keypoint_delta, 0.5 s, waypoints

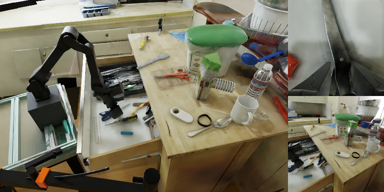R -166 767 711, 25 94 21, 48 7 -88, 18. Camera 587, 0 68 74, 100 1 0

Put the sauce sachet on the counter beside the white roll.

R501475502494500512507501488
